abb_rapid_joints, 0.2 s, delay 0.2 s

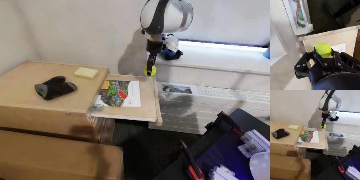R joints -3 29 -1 -125 2 155 -49, 563 -41 70, 2 0 -100, -66 75 -1, 61. Camera 137 358 407, 63 -45 -64, -54 -84 6
MoveAbsJ [-3.4,29.2,-0.6,-124.6,2.2,155.2,-48.9], vmax, fine, tool0;
g_MoveTo 60.6;

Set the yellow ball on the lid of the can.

MoveAbsJ [-7.3,18.8,-3.3,-121.6,2.9,140.5,-47.9], vmax, fine, tool0;
g_MoveTo 20.1;
